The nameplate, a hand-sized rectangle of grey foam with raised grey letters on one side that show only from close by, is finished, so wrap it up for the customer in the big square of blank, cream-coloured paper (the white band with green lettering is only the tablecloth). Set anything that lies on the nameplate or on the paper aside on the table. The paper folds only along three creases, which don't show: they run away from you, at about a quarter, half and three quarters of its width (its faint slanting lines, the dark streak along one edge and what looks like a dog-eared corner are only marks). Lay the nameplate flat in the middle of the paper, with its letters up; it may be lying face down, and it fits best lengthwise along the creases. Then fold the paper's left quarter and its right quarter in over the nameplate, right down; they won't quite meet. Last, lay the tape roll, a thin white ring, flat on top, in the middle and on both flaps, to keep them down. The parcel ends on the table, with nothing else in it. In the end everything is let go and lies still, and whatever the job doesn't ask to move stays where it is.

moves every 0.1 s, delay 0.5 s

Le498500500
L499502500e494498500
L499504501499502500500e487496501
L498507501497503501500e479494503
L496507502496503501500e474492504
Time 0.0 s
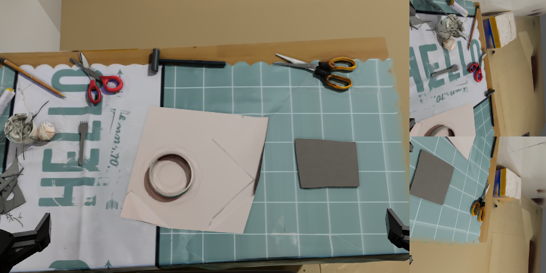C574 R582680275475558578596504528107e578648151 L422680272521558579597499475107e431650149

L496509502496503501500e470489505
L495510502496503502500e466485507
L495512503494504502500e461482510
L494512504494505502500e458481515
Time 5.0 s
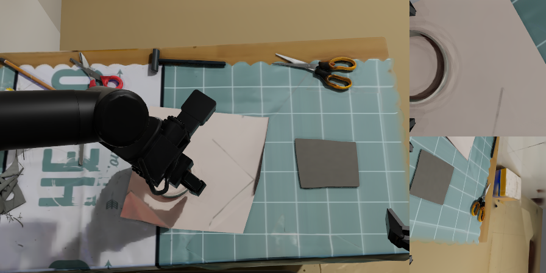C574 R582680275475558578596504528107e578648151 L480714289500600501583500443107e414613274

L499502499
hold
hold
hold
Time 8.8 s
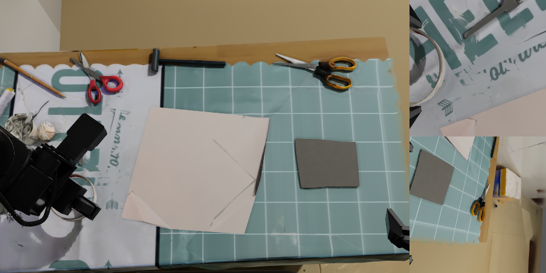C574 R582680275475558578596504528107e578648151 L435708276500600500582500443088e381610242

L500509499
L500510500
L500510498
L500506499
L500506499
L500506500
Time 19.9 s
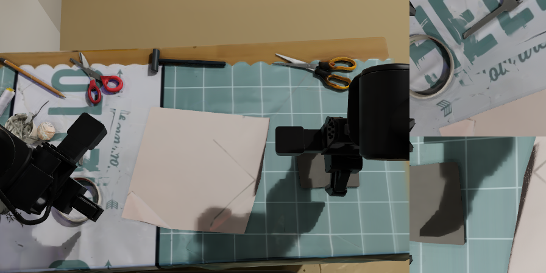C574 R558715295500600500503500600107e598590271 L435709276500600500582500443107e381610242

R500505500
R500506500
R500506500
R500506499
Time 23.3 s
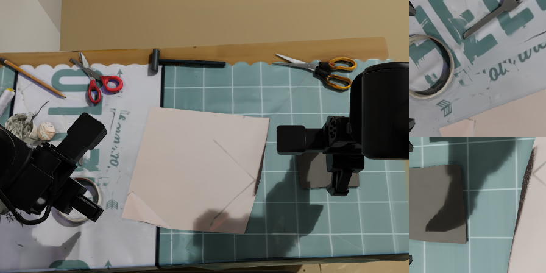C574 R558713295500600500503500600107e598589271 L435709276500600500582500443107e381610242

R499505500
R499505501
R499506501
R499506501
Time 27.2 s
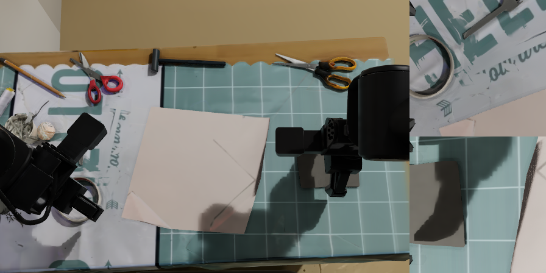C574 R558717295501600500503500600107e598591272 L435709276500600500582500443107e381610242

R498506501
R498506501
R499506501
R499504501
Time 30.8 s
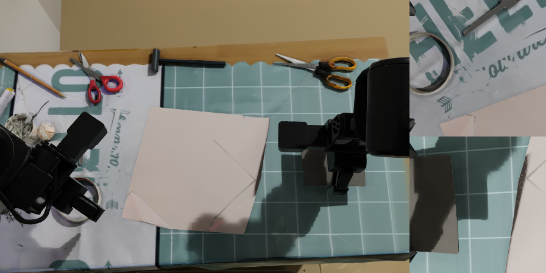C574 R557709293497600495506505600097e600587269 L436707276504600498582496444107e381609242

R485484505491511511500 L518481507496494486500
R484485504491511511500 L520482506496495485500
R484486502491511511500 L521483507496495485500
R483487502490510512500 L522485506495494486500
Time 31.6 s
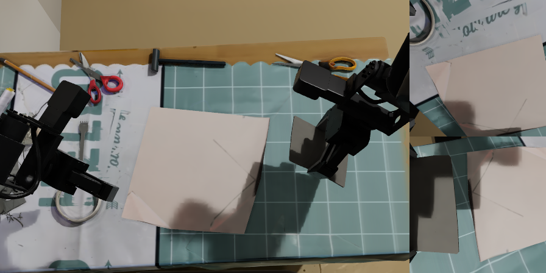C574 R544694294459587472530542585097e607588264 L453690280547588489578453458107e378607238

R483490502490510511500 L527490504495495485500
R483491502490510511500 L526492503495495486500
R482491502490511511500 L526494503495495486500
R481492502490511511500 L526495503494495486500
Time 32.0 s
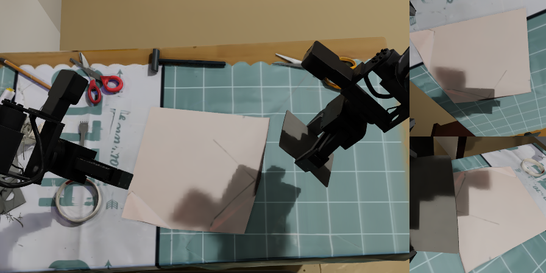C574 R538689294442575467534558574097e608591264 L462684282563576488570437466107e379608238

R481492502490510511500 L526495502494495486500
R481493501490510511500 L527496502495495485500
R481493501490511511500 L528497501495495485500
R481494501489511511500 L527498501494495486500
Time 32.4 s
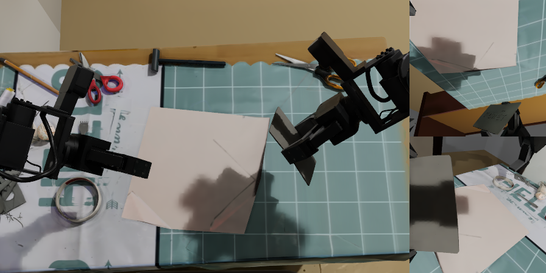C574 R530684294426559467534575558097e609595264 L474680284579560489556421475107e380610241

R481495501490511511500 L527498501494496486500
R480496501490510511500 L526500500495496487500
R481496500490510510500 L523501500495496488500
R488499499494506506500 L513501499497497493500
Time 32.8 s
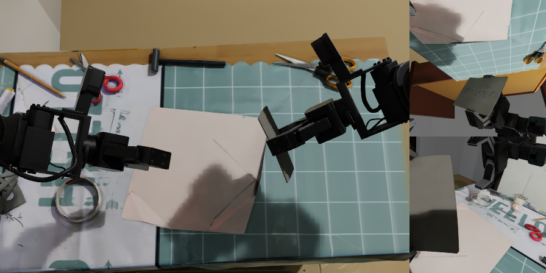C574 R522680294413541472528587540097e609600264 L486677286591540492538409485107e382614244

R489499498494505506500 L510502500498498495500
R486497501493507508500 L512499500497498493500
R487499499494506507500 L512501500497498494500
R489500499495505505500 L509502500498498496500
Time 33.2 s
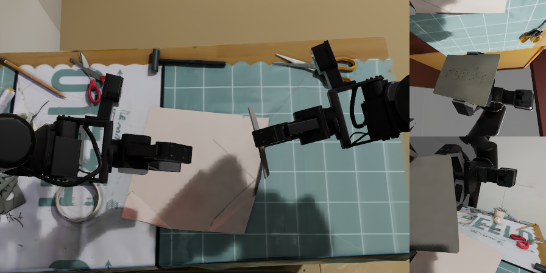C574 R512676295404520483517597519097e609606264 L498675286598517496517402494107e386621248

R491499499496504505500 L507501501499498496500
R492500499496503504500 L506500501499499496500
R493500499497503503500 L505501500499499497500
R495500500498502502500 L503501501
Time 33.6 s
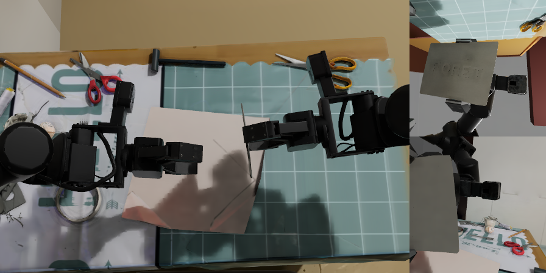C574 R508676295401512489510599511097e609609264 L502675286600509498509400497107e388624249

R496500499498501502500 L503501500499499499500
R495500500498502503500 L503500500499499498500
R494500501498503503500 L504501500499499498500
R495501499498502502500 L503501500499499498500
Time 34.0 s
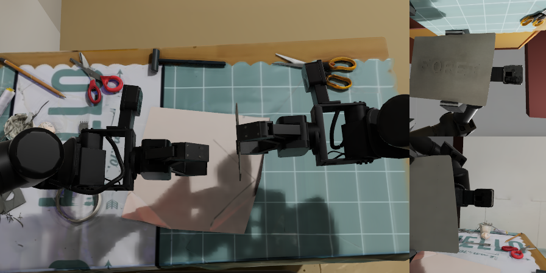C574 R505675295400504495504600504097e609613264 L505674287600503500503400498107e390627250

R497501499
hold
hold
hold
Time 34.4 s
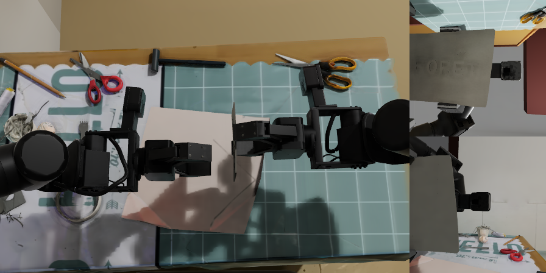C574 R503675295400501498501600501097e609614264 L506674287600501501501400499107e391628251

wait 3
L506500500
L512500500
L508500499
L507500498
L508500499
L509499498
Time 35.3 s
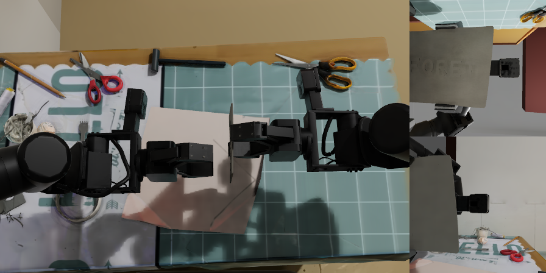C574 R502675295400500499500600500097e608615264 L507675287600500502500400500107e391628251

L505499498
L504500498
L505500499
L506500499
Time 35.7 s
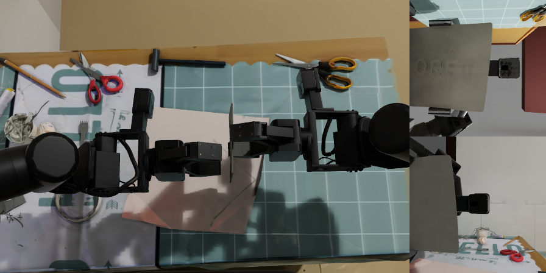C574 R502675295400500499500600500097e608615264 L511675287600500502500400500107e393629252

L505500499
L505500499
L504500499
L502500499
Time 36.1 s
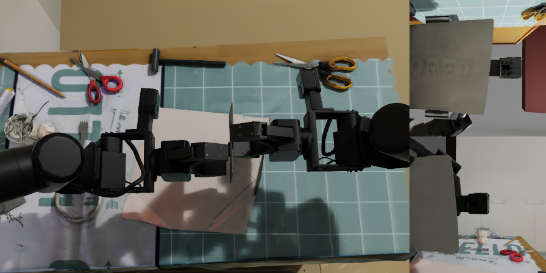C574 R502675295400500499500600500097e608615264 L513675287600500502500400500107e394630253

hold
hold
hold
L499500500500500500469
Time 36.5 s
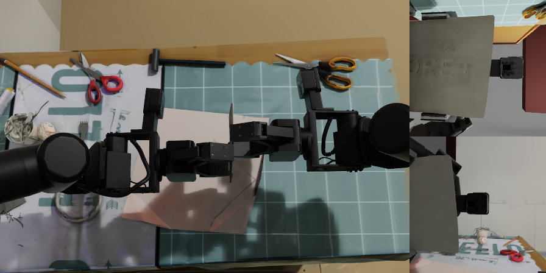C574 R502675295400500499500600500097e608615264 L515675287600500502500400500107e395631254

L497500500500500500469
L497500500500500500477
L498499500500500500484
L498500500500500500484
L498500500500500500484
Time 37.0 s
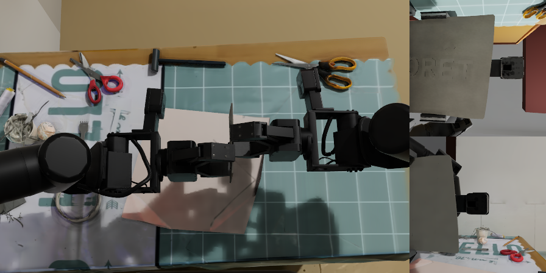C574 R502675295400500499500600500097e608615264 L515675287600500502500400500100e395631254

hold
R501500500500500500514
R501500500500500500510
R506500500500500500507
R511500500
R514500500 L494501500
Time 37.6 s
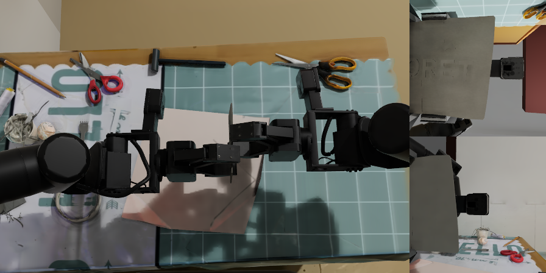C574 R502675295400500499500600500097e608615264 L515675287600500502500400500093e395631254

R514500500 L488503500501501501490
R514500500 L486508500501501509490
R514500500 L486510501501500517490
R514500500 L488507500501500518490
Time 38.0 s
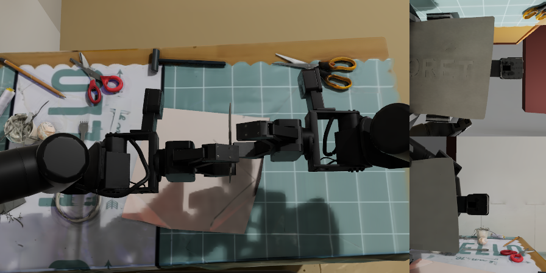C574 R504675295400500499500600500106e609615263 L515675287600500502500400500093e394630254

R514500500 L489508500501501518490
R509500500 L489509499501501518490
R503500500 L490509500502501518490
L491510499502501518490
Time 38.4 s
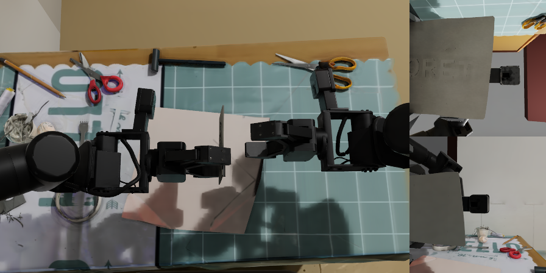C574 R509675295400500499500600500106e611614261 L510678286600510501510400499093e392628252

L491510499501501518490
L491511499501501518490
L492511500501501518490
L494511499501501518490
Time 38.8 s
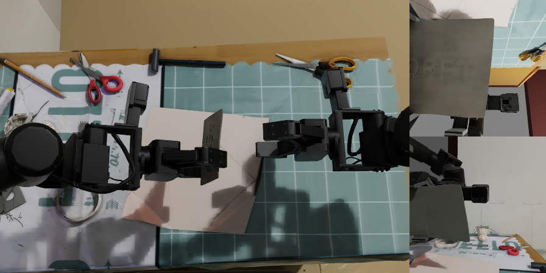C574 R513675295400500499500600500106e613613260 L504683286591540500540409498093e389621251

L494512499502501518490
L495512498501502518490
L495512498501502518490
L495513499501501518490
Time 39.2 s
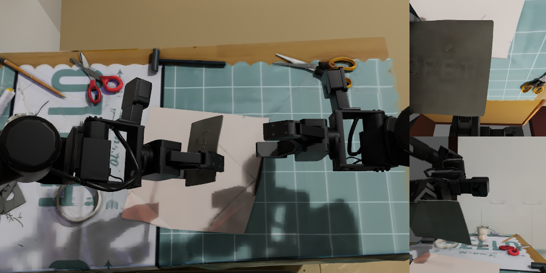C574 R513675295400500499500600500106e613613260 L500689286576564499564424497093e389618253

L495513497501501518490
L496514497501501518490
L497514498501502518490
L497513499501502517490
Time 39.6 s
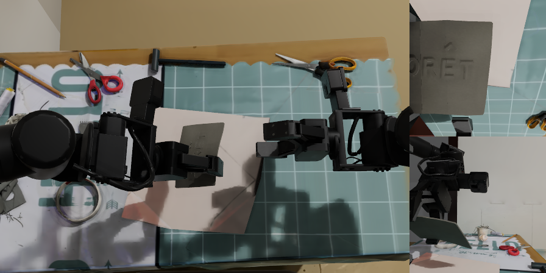C574 R513675295400500499500600500106e613613260 L497694285558581499581442495093e392616257

L498511500501501514490
L499509500500500511490
L500505500500500507490
L500505501500500506490
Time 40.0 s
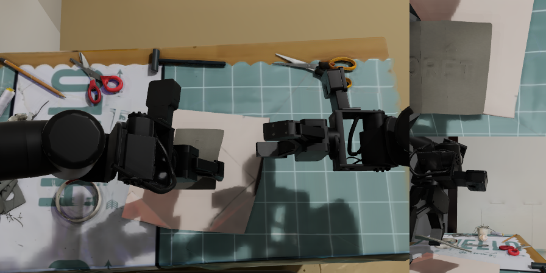C574 R513675295400500499500600500106e613613260 L494700285534594500594466494093e399615264

L499506500500500506490
L500506500501500506490
L499506500500500506490
L500506499500500506490
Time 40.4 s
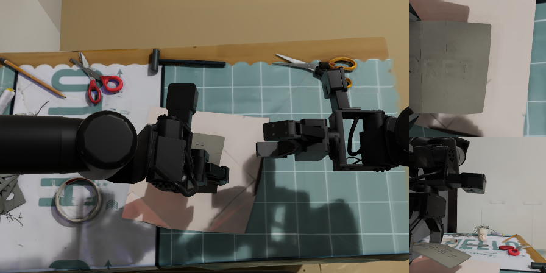C574 R513675295400500499500600500106e613613260 L493704284515599500599485492093e408615270

L499506499500500507490
L500504498500501504490
L501502500
hold
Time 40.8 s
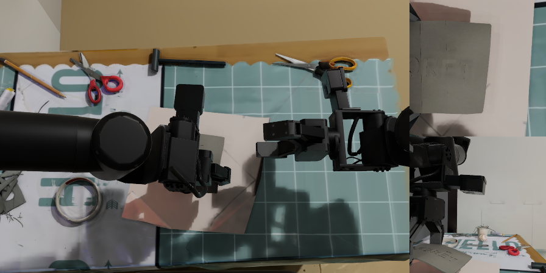C574 R513675295400500499500600500106e613613260 L492705285507600500599493492093e412615272

hold
hold
hold
hold
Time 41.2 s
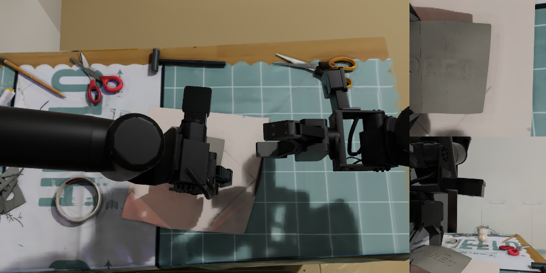C574 R513675295400500499500600500106e613613260 L492707284500600500600500492093e415615274

hold
L500508499
L500515498
L499511498
L500510499
L501511501
L500512499
L499506500
L500505500
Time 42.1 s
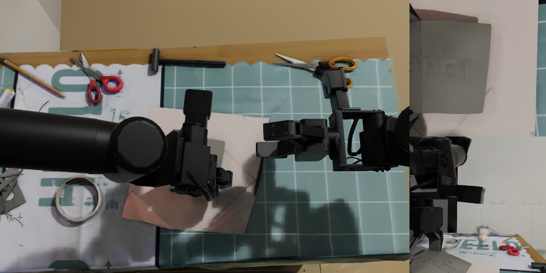C574 R513675295400500499500600500106e613613260 L492710284500600500600500491093e416617274

L500506500
L500506499
L500505500
L500505501
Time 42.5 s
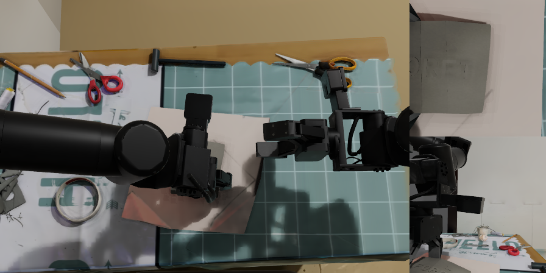C574 R513675295400500499500600500106e613613260 L492714284500600500600500491093e417619274

L500505500
L500505500
L500503500
hold
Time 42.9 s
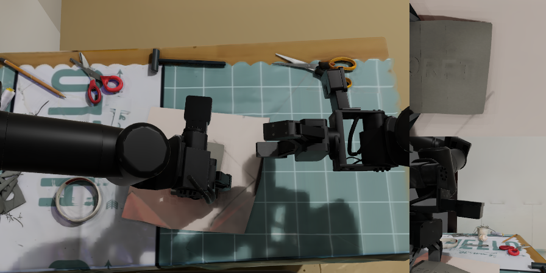C574 R513675295400500499500600500106e613613260 L492717284500600500600500491093e418620274

hold
hold
L501500500500499500515
L501499500500499500515
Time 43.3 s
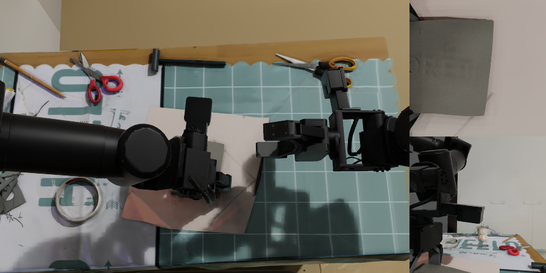C574 R513675295400500499500600500106e613613260 L492718284500600500600500492093e418621274

L500489500499500500511
L500479500
L501474502
L501474502
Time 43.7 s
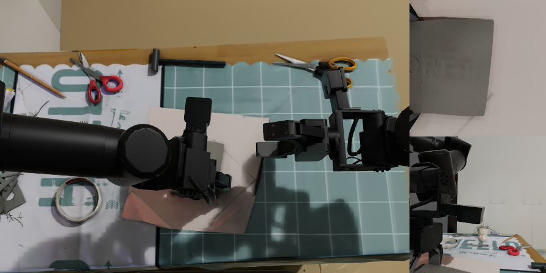C574 R513675295400500499500600500106e613613260 L492719284500600501600500492094e418621274

L500484502
L500494502
hold
hold
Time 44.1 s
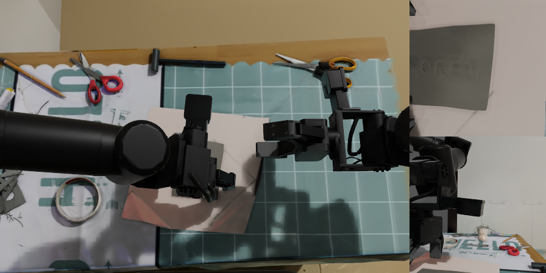C574 R513675295400500499500600500106e613613260 L492714284500600499600500492107e417619274

L494499504501500500500e495498498
L480500514502503499500e484494494
L461501524502506499500e473490488
L445501528501505500500e467487484
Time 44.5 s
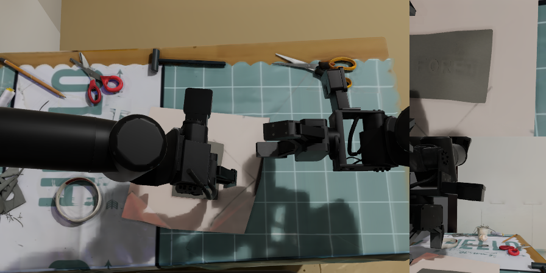C574 R513675295400500499500600500106e613613260 L493709284500600500600500492107e415616274

L439499524500505501500e467487481
L444499517500504502500e472490482
L462499510500502501500e482493488
L483499504e493497495
L496499502
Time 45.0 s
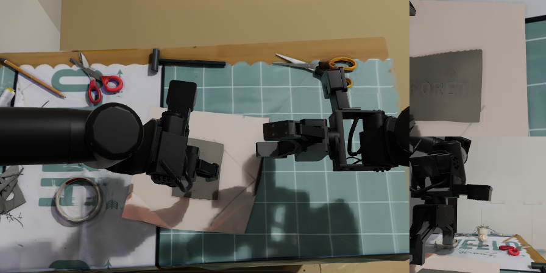C574 R513675295400500499500600500106e613613260 L482709289502600501599499485107e409614270

hold
hold
hold
R499500501e500499500
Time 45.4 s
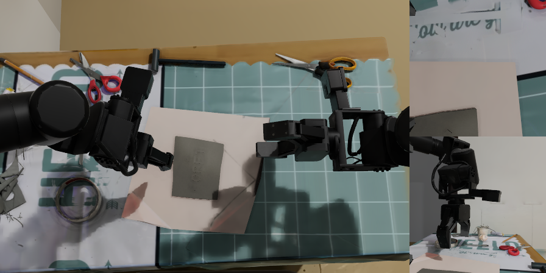C574 R513675295400500499500600500106e613613260 L463709294500600500598500479107e399610264

R497503502500500498500e499499501
R494506503500501495500e498499502
R491509505501501492500e497498503
R488511506502501491500e495498505
R486513507501501489500e494497507
R485516507501502487500e493497507
R486517509501502486500e493497508
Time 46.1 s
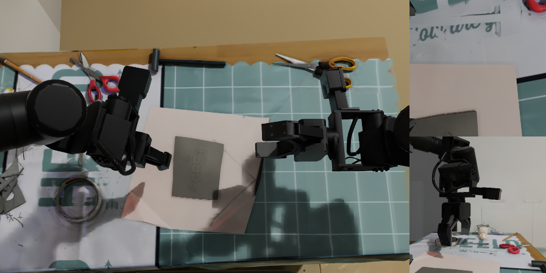C574 R513676296400502499502600499106e612613260 L463708294500600500598500479107e399610264

R487519508501502484500e492496508
R488520509501502483500e491496509
R490520507500503482500e490495509
R493520507500503481500e490495509
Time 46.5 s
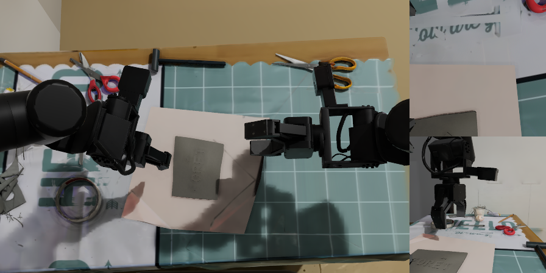C574 R508682298402518501518598501106e611612262 L463708294500600500598500479107e399610264

R497520504499503480500e490495509
R500519503498503480500e489495509
R503517501498503480500e489494509
R507516500498503479500e489494509
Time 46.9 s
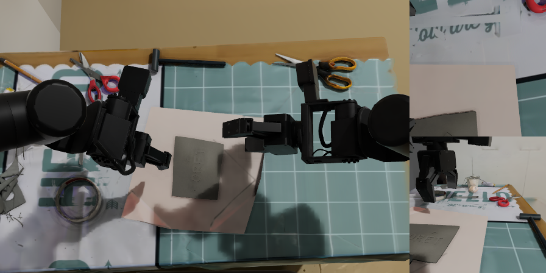C574 R504692301410543505543590501106e607611265 L463708294500600500598500479107e399610264

R510514497497503479500e489494508
R512512496496503479500e489494508
R514508494496502479500e489494508
R516505492497502480500e490494507
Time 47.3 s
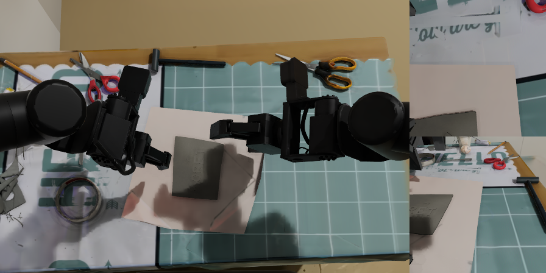C574 R504702303428568508568573496106e603608269 L463708294500600500598500479107e399610264

R516503491497502482500e491494506
R516501490496502483500e491495506
R517499491496502484500e492495505
R515498491497501486500e493496504
